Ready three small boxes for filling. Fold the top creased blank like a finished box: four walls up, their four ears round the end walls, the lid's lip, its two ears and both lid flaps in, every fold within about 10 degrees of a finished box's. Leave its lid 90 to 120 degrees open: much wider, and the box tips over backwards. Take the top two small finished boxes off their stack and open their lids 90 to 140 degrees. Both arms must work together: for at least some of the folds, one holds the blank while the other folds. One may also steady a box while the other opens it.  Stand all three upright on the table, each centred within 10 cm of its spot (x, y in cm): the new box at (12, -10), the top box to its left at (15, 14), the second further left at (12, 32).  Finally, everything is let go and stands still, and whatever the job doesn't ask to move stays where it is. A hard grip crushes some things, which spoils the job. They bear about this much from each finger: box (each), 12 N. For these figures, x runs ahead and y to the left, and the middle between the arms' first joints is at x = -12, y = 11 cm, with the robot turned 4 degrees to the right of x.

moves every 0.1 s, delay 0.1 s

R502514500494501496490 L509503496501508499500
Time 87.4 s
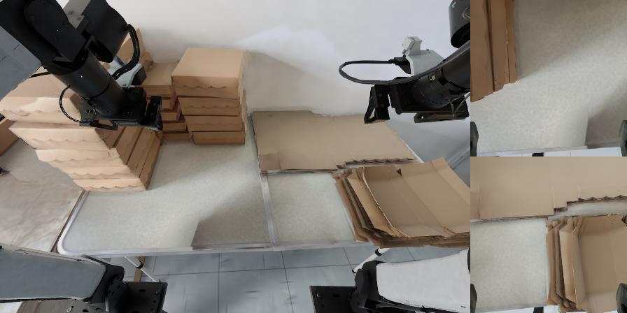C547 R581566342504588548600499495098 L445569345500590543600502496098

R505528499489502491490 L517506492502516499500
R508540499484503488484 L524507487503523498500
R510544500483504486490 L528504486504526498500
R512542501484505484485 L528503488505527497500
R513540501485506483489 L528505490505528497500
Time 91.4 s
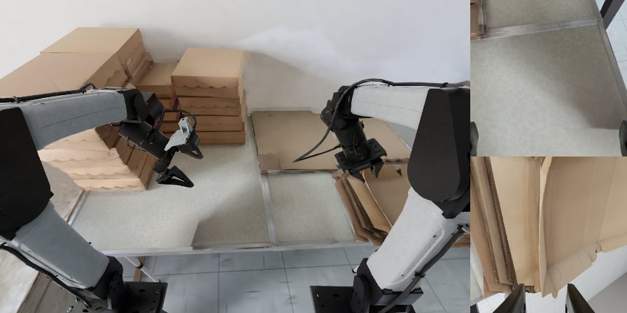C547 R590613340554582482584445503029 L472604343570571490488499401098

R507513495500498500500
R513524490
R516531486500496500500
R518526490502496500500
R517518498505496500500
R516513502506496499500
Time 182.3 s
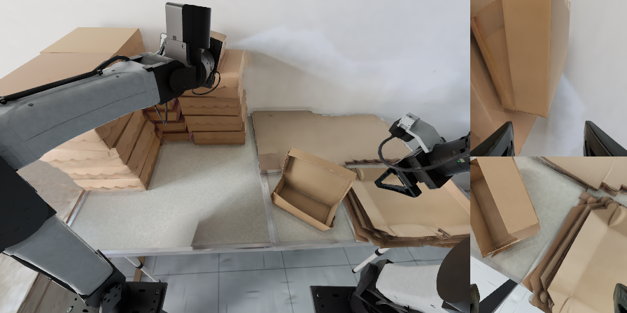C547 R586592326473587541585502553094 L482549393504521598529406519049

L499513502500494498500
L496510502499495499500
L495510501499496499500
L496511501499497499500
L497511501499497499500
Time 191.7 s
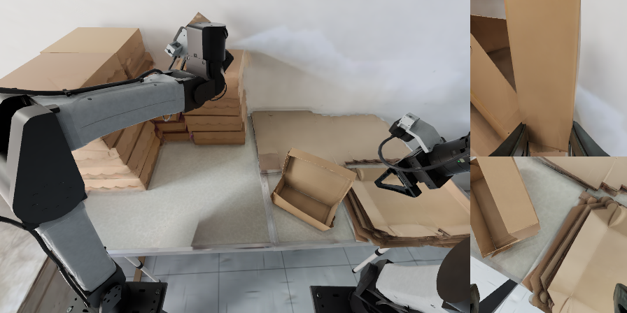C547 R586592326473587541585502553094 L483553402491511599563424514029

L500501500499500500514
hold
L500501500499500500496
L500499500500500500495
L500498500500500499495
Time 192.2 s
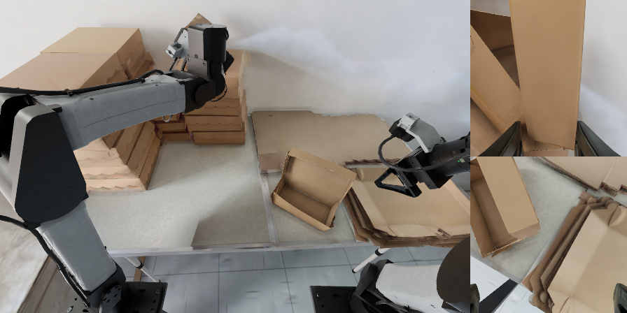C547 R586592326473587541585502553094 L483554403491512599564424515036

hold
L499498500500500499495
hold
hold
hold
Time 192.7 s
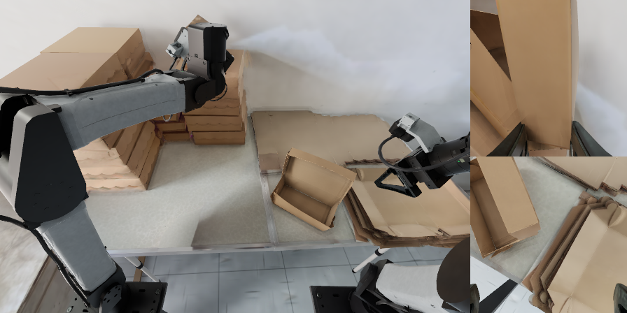C547 R586592326473587541585502553094 L483553403491512599563424515031

hold
hold
L500499499500501500506
L501499499500501500506
hold
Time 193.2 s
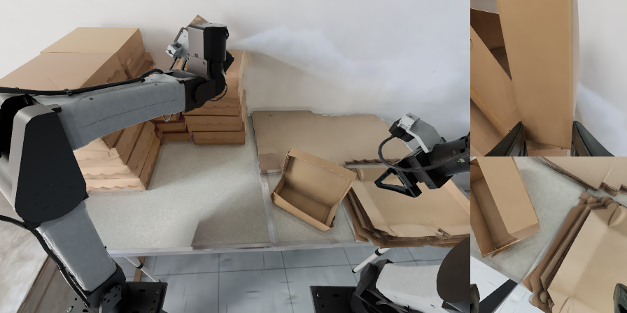C547 R586592326473587541585502553094 L483554403491513599563424515034

L501498499
L500498500
L500498500
L500498499501500500507
L500498499501500500507
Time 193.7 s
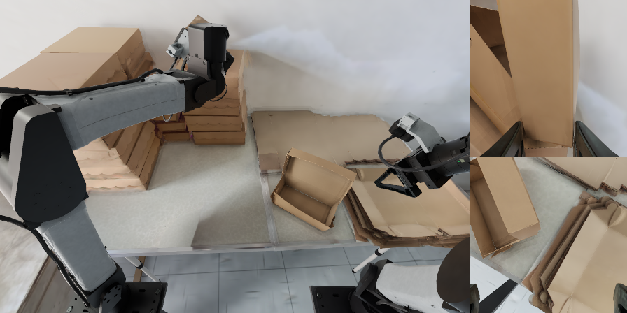C547 R586592326473587541585502553094 L483554403492513599563424515037

L500498499
L499498500
L499498500
L499498500
L500498494
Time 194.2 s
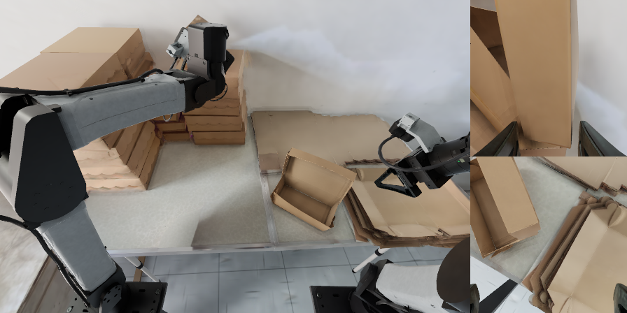C547 R586592326473587541585502553094 L483554403492512599563424515042

L500498489
L499498485
L498496483
L489488484497503498500
L481482486493508497500
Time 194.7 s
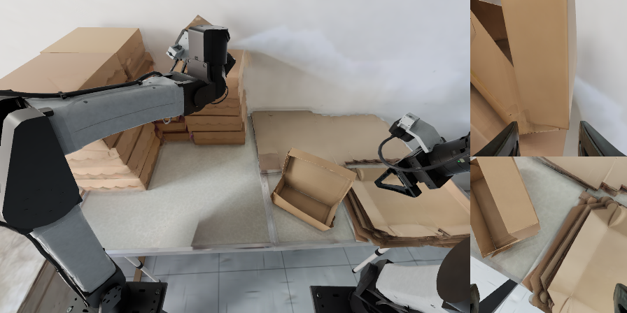C547 R586592326473587541585502553094 L484553399494513599564424514042

L475478488489514496505
L470476491486517495505
L472476491484520494500
L478482488482522494500
L482488486480524494500
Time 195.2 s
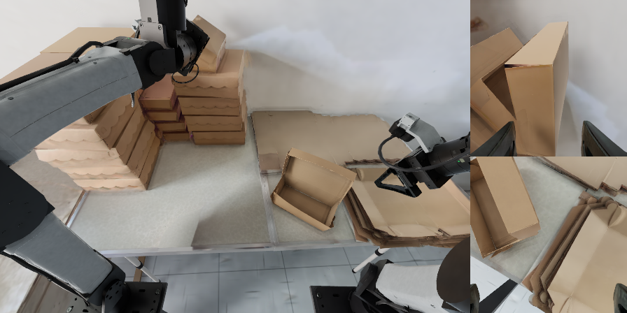C547 R586592326473587541585502553094 L472541397508522597561422512046

L483492485479525494500
L493501487483520496500
L504514491486514498500
L512528495487510501500
L511526499490507501500
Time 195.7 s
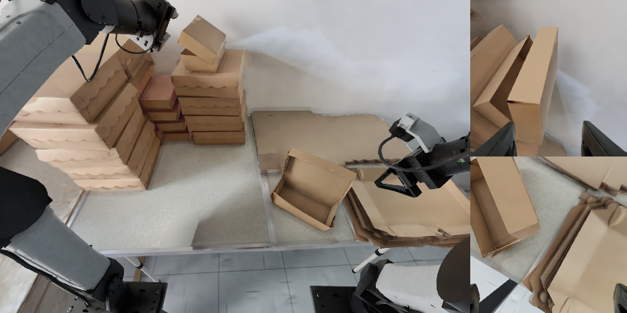C547 R586592326473587541585502553094 L463532394528532591557419511046

L507517501494504501500
L505511501496502501500
L503508502497501501500
L501506502
hold
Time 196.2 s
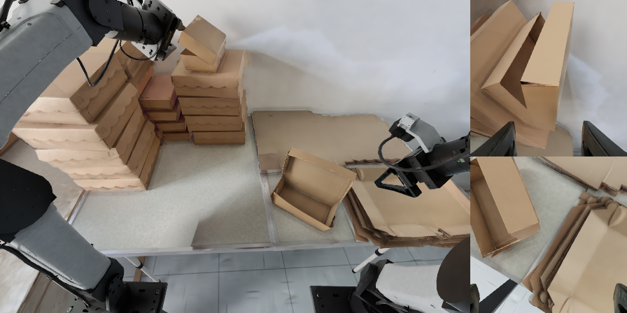C547 R586592326473587541585502553094 L465538394531539587558420515046

L500496500
L499495499
L499495500
L499496500
L500496500
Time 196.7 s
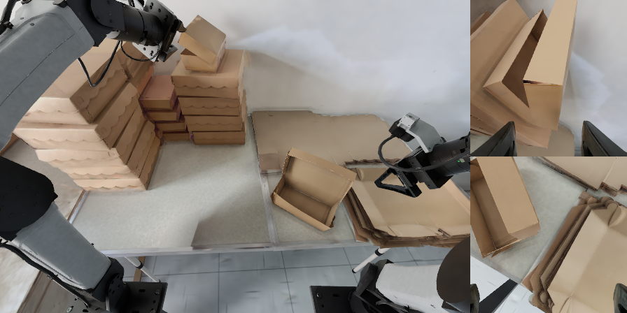C547 R586592326473587541585502553094 L465538394531540586559420515046

L500498500
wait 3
L502505509500500497500
L504509517499499495500
L505512522499498494500
L505513523499498495500
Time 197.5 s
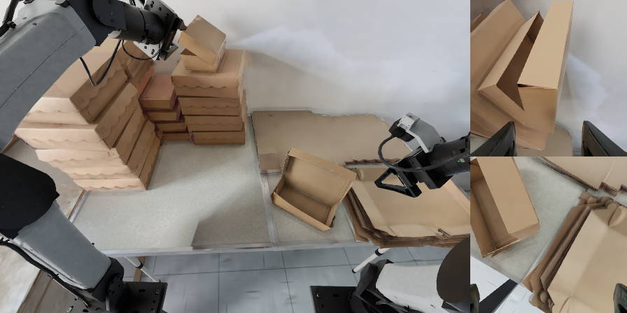C547 R586592326473587541585502553094 L466538396532539587558420515046

L505508520500499496500
L503502516501499496500
L503499513502499497500
L503498512502499497500
L503499511502499497500
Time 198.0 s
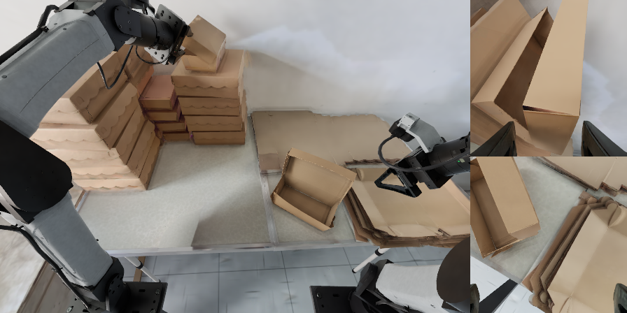C547 R586592326473587541585502553094 L467543402532540586556419517046

L502500512501499497500
L502501511
L501500509501499498495
L500500506501499498495
L500499504501499498495
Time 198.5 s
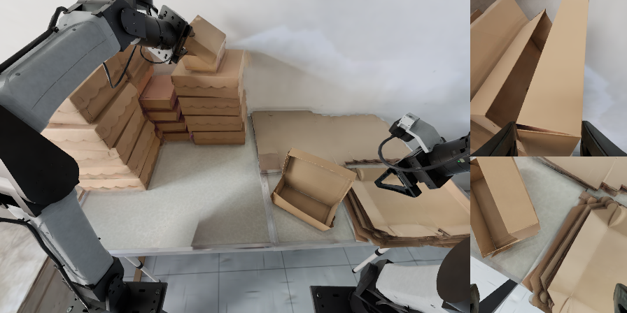C547 R586592326473587541585502553094 L468543405532539586556419516044

L500499503501499498495
L499500503500499498495
L500501503500499498495
L499501503500499498495
L500501503500500499495
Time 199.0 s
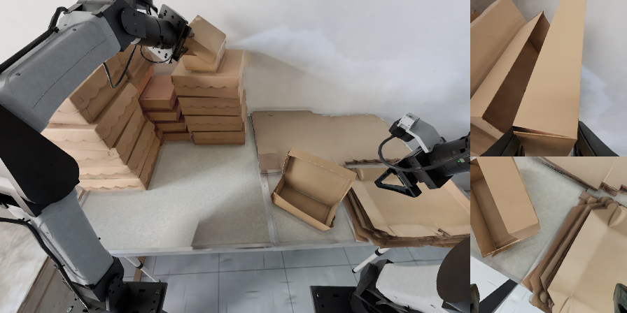C547 R586592326473587541585502553094 L468543405532538587555418516035

L499503502500500499495
L500503501499500500495
L500502500500500500495
L501502500500500500495
L500502500499500500495
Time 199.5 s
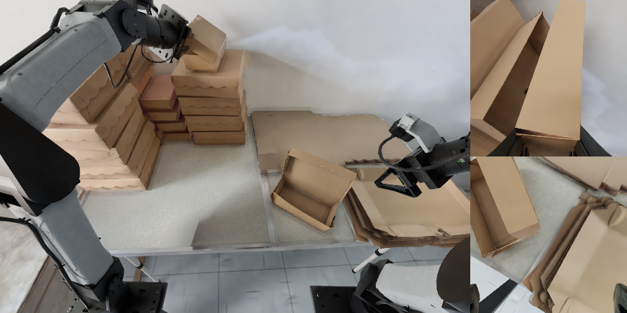C547 R586592326473587541585502553094 L469543406532538587554417516030

L500502500499500500508
hold
hold
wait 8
L500491494500500503500
L500480488501500505500
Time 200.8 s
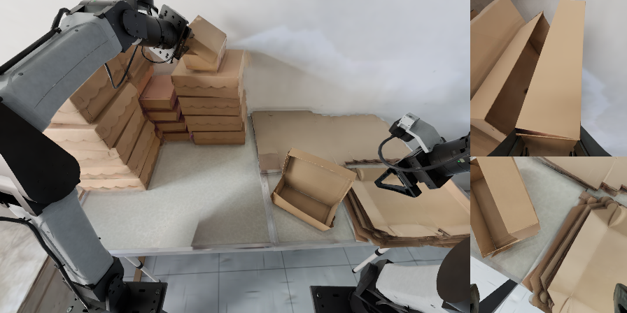C547 R586592326473587541585502553094 L469543406532538587554417516030

L502477475502500509500
L505478463503501513500
L504482459503500514500
L500478453506499515500
L497478450507498515500
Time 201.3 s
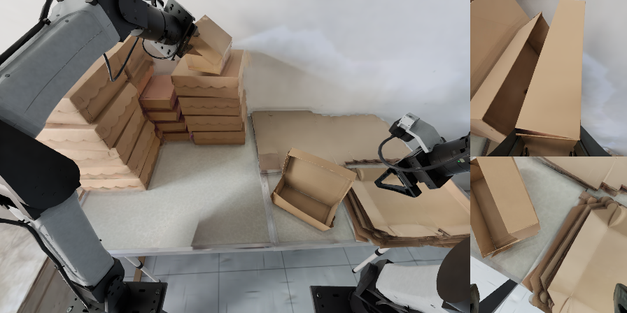C547 R586592326473587541585502553094 L473540397532542585562423515030

L496482449507498516500
L494485463506498513500
L494487465506498513500
L495489463505497514500
L496490456505497516500
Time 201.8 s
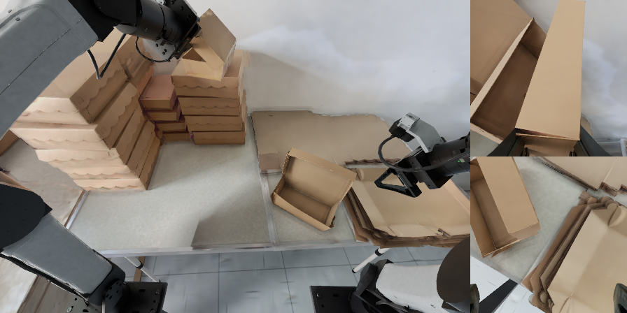C547 R586592326473587541585502553094 L477535381528543586573433510030

L495488464505498513500
L491488464506497513500
L491490463506496515500
L493492456506496517500
L492492467505497513500
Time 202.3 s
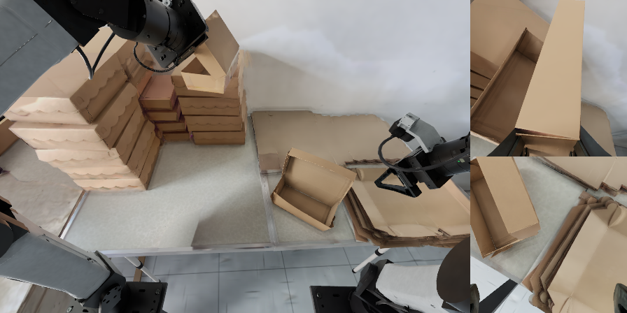C547 R586592326473587541585502553094 L481533366524544587583444505030

L489502472506496515500
L490513474507495519500
L493514478507496517500
L496515481509498517500
L493516487511496517500
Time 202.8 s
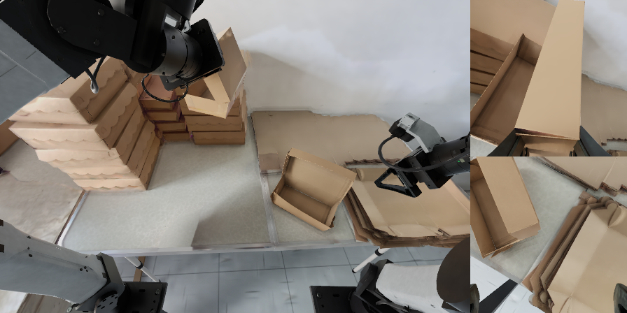C547 R586592326473587541585502553094 L486540354518546587593462500030

L493513489511496516500
L499513487512498516500
L499515488513498516500
L497513489512498514500
L497513489512498515500
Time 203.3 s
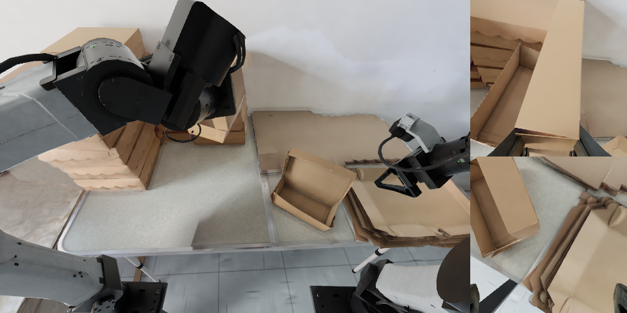C547 R586592326473587541585502553094 L489553348511544589599486495030

L498513489513497515500
L496512489512497514500
L497516489511497514500
L496518490511497513500
L496520491510497513500
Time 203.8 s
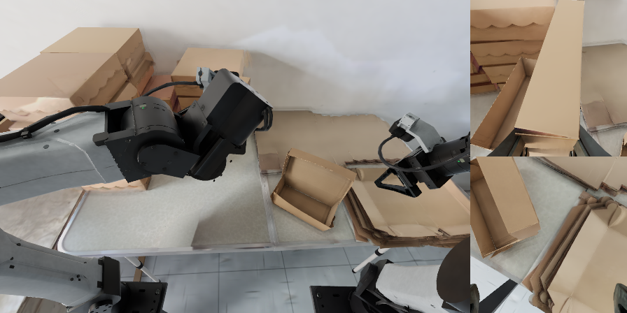C547 R586592326473587541585502553094 L493565342506538592599507491030

L497524490508497511500
L497526491508496509500
L497532490507495509500
L495522493506495507500
L495521493506495505500
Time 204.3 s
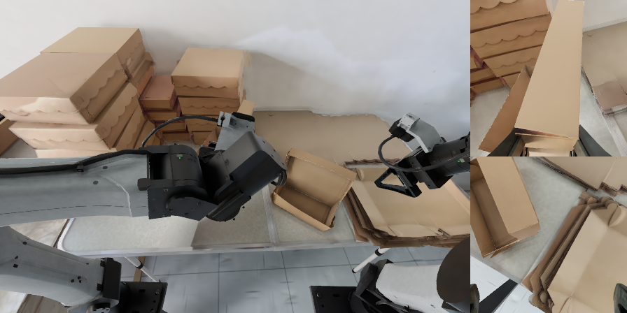C547 R586592326473587541585502553094 L495579337502535594597524489030

L494523492507495504500
L495532489507496506500
L494525492506496506500
L494523494506496505500
L493519495507495503500
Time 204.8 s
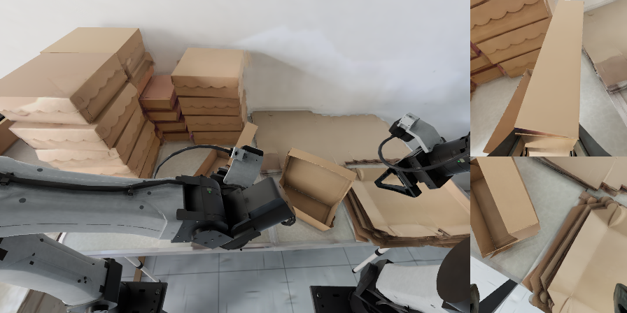C547 R586592326473587541585502553094 L496593333499534594594533489030

L493522493507496504500
L493520494506496505500
L492509497507496503500
L491505499507497501500
L490504500506497501500
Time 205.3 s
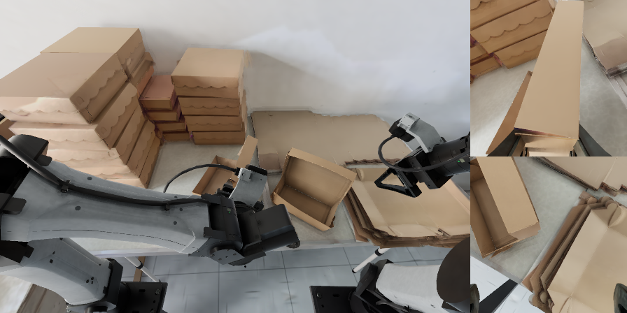C547 R586592326473587541585502553094 L497602330496533594592537491030

L490505500506497501500
L492502501506497501500
L492502501506498501500
L492502501506498501500
L492503501505498502500
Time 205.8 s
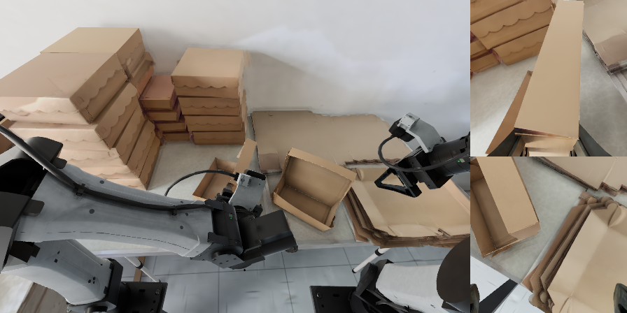C547 R586592326473587541585502553094 L497606330496532595593536492030

L492504501505498503500
L491505500505498503500
L491503500504498503500
L491501500504498503500
L491501500503499503500
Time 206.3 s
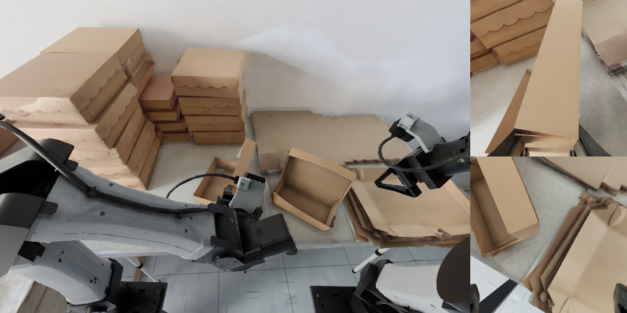C547 R586592326473587541585502553094 L497607330495530595593536493030

L491501500503499503500
L491501500503499503500
L491501500502499503500
L492501500501499503500
L493501500501500503500
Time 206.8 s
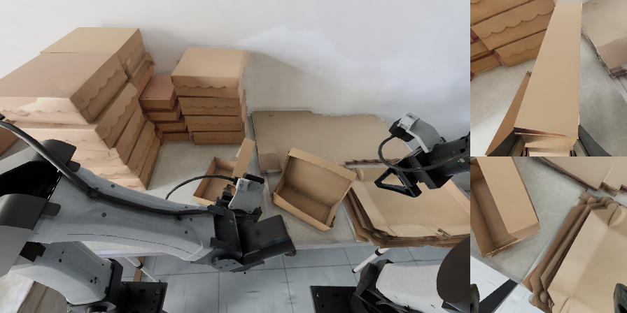C547 R586592326473587541585502553094 L496607331495528596593535495030

L494501499500500503500
L496501499
L497501500
hold
hold
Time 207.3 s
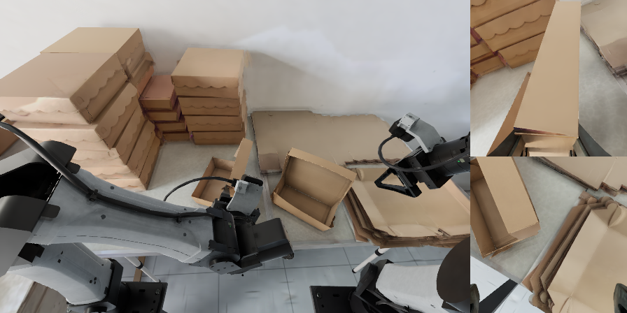C547 R586592326473587541585502553094 L495607330494526596593537495030

hold
hold
hold
hold
hold
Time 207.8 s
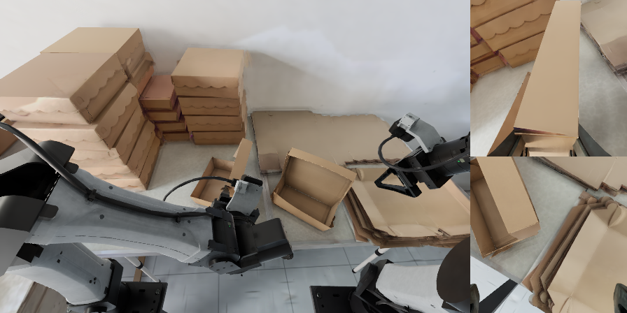C547 R586592326473587541585502553094 L495607330494527596592538495030

L501500500500500500514
hold
L501499501501500499496
L502497501502499498495
L502496501502499497500
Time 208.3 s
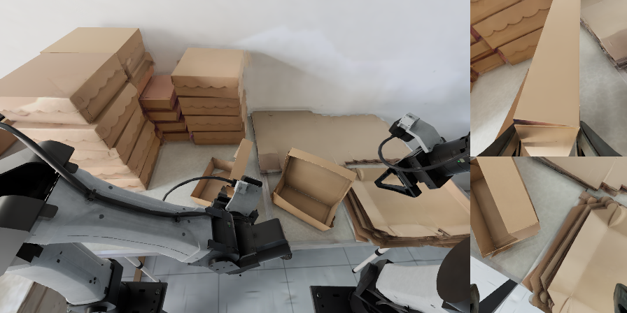C547 R586592326473587541585502553094 L494608330494529596591540494037

L503496501502499497500
L503496501502499497500
L503496501502499497500
L503496501502499497500
L503496501502499498513
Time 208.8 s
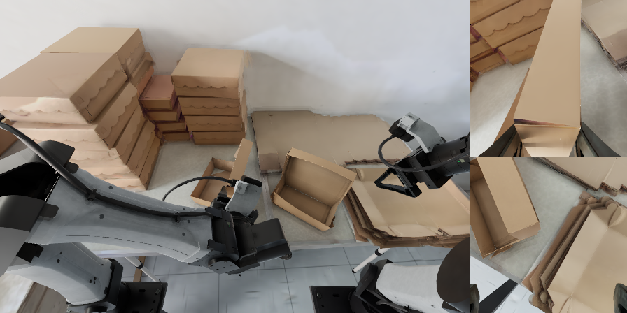C547 R586592326473587541585502553094 L494608330494529596592540494037

L502496501501500499513
L501498500501500500507
hold
hold
hold
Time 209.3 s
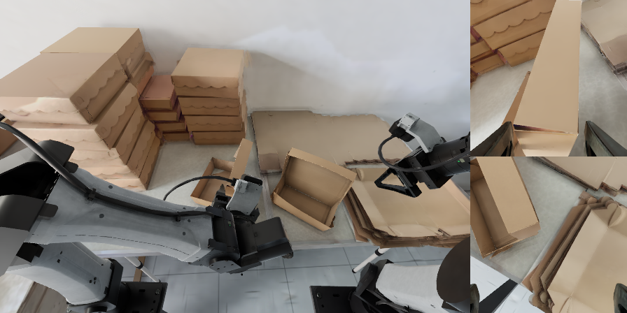C547 R586592326473587541585502553094 L495607330494528596593538495050

L500495489
L501491479
L500478479496505503500
L495470483493509505500
L487461495488513507500
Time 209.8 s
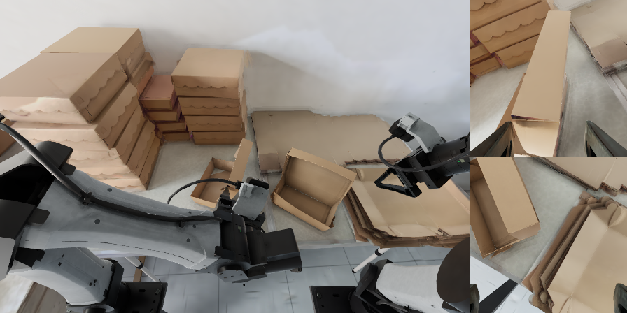C547 R586592326473587541585502553094 L497603325497528596593537492050

L487455501484518508500
L487465507486518516500
L490477509488519523500
L492489511491519529500
L489494513493519530500
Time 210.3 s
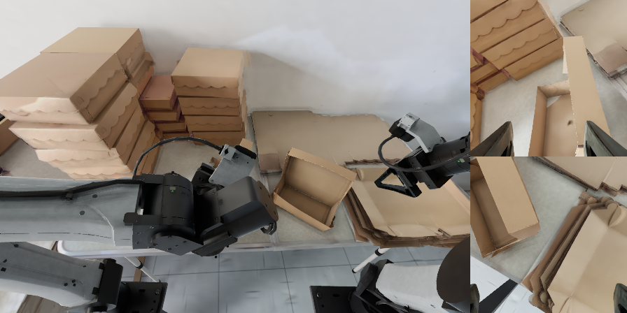C547 R586592326473587541585502553094 L491586328506538592586544476050

L486491515495518529500
L486488516496518527500
L487488516496518527500
L489487517496519526500
L490485517497519524500
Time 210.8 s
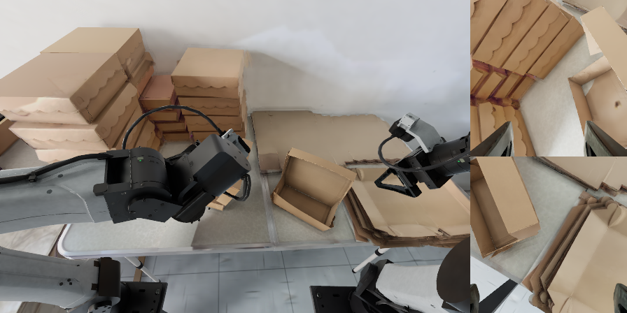C547 R586592326473587541585502553094 L482583337502545589560571463050

L490483517497519523500
L491482517498520523500
L492481518498520523500
L492482518498520522500
L493482519499520522500
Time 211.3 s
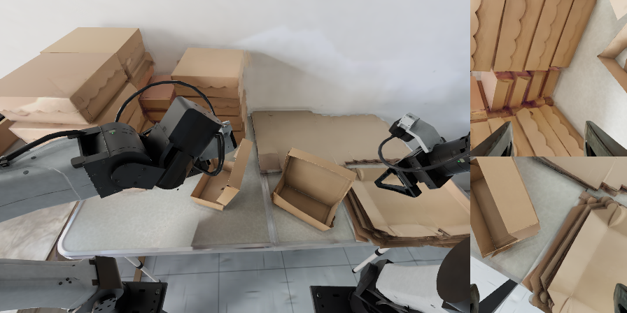C547 R586592326473587541585502553094 L473578346498549587528584453050

L493484519499520522500
L493485520500521522500
L491488525501516514500
L489490530502511508500
L490491531503507502500
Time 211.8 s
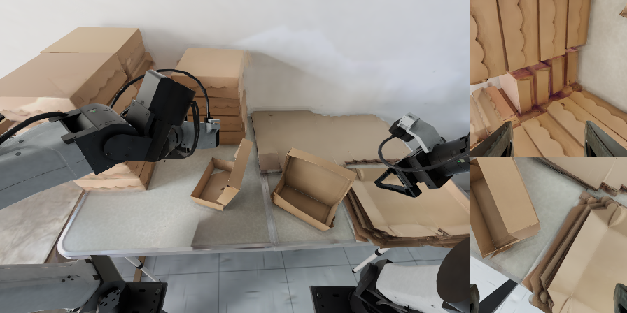C547 R586592326473587541585502553094 L463576355494552585497585448050

L491495534504505499500
L492498536505504497500
L490499538506503497500
L498499527505504496500
L497502527505504496500
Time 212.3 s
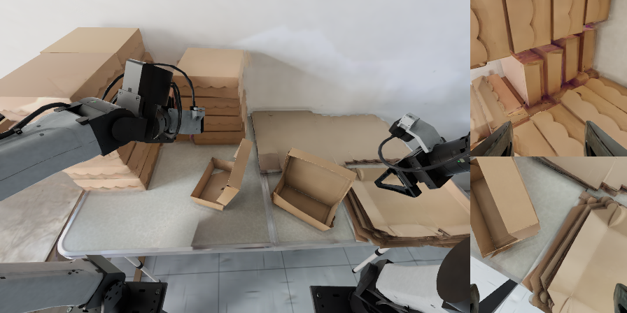C547 R586592326473587541585502553094 L452577368487550585496586449050

L494503530505503496500
L488506535506502497500
L493505528505503497500
L498502524506504497500
L500498522506504496500
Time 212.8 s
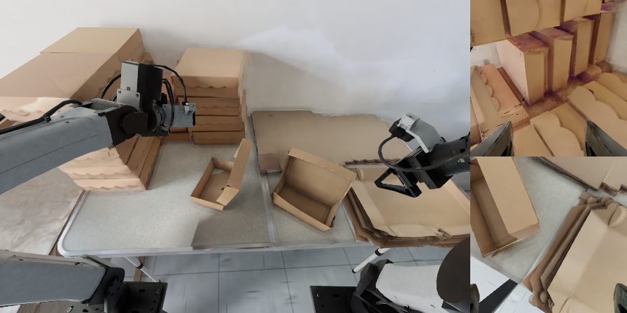C547 R586592326473587541585502553094 L444580378481548586498587451050

L499498521505504497500
L500499519505504497500
L502496517505505497500
L504493515506505496500
L505493514505505496500
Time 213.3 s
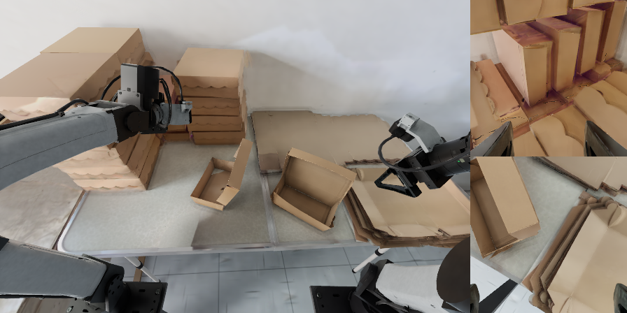C547 R586592326473587541585502553094 L440583384479547586499588452050

L505492513505505496500
L505492513505504497500
L504490514506504497500
L506488512506505497500
L507487510506505496500
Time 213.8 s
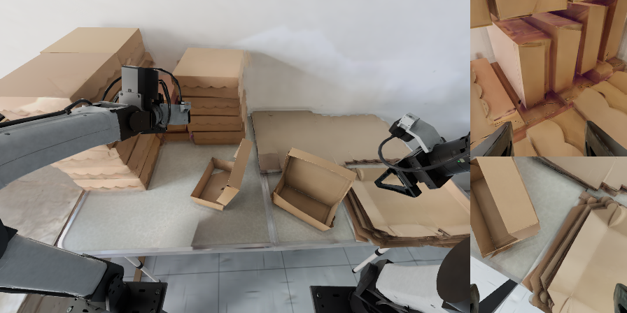C547 R586592326473587541585502553094 L438585386478547585500587451050

L509486508506505496500
L509486508506505496500
L509486508505505496500
L509487507505506496500
L508489506505505497500
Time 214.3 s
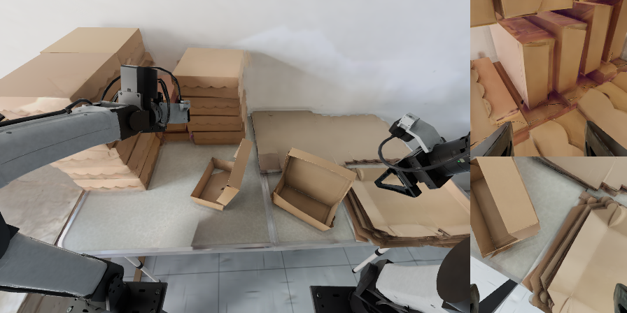C547 R586592326473587541585502553094 L438584387479546586500588453050

L506494504503504498500
L504497501
hold
hold
hold
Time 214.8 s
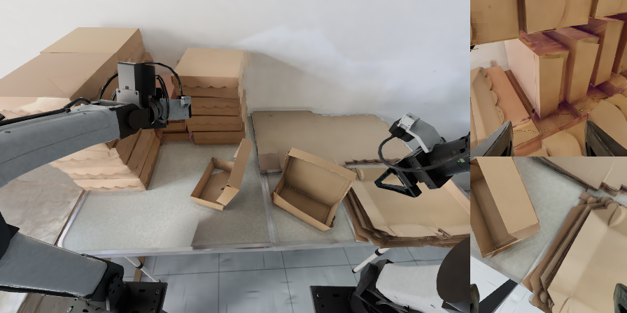C547 R586592326473587541585502553094 L441581389484543589501590456050

L498500499
hold
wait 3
L498507512505501500500
L497513526510502500500
L497518531512503500500
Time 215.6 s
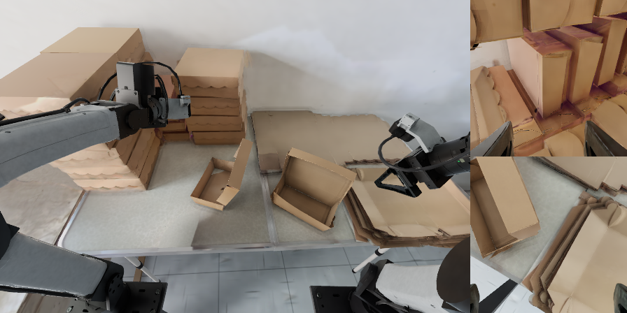C547 R586592326473587541585502553094 L440581390484541590501591459050

L500524536512504500500
L502517535513505499500
L502508534515505499500
L502503523512504499500
L503501519508503499500
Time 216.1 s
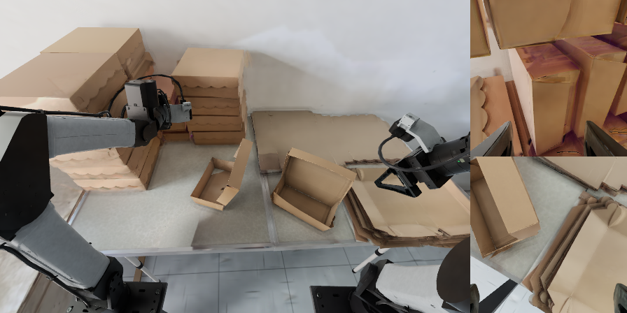C547 R586592326473587541585502553094 L438590403486530594500595470050

L503502517505502500500
L502505518
L501505517
L501502514
L501500513
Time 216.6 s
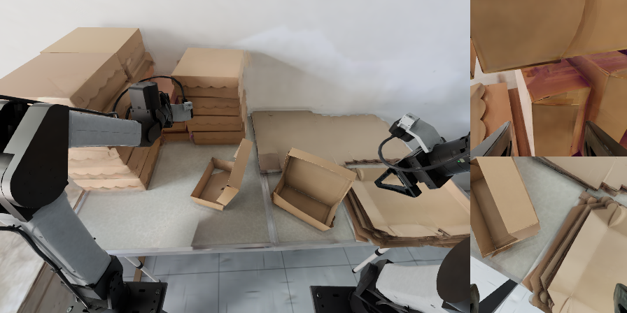C547 R586592326473587541585502553094 L438591408488525596499597474050

L501502513
L501504513
L501506513
L502505510
L502504507
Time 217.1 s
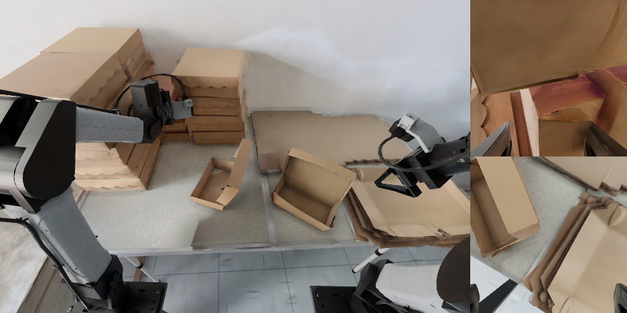C547 R586592326473587541585502553094 L438591412488524596499597475050

L501503505
L501503504
L501503504
L502503504
L502503504
L501502503
hold
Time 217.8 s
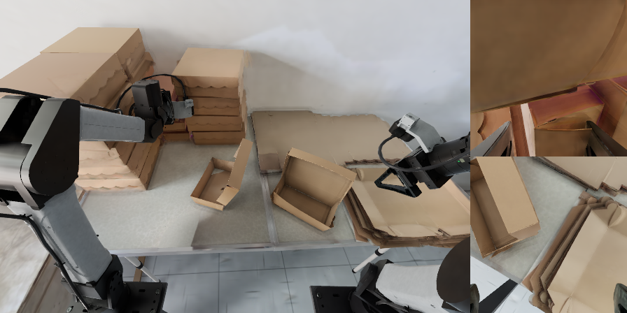C547 R586592326473587541585502553094 L438592413488524596499597475050

hold
L500499498
L500499497
L500499495
L500499493
L500499493500500499495
L500500493500500499495
L500500493500500500495
L500500493500500500495
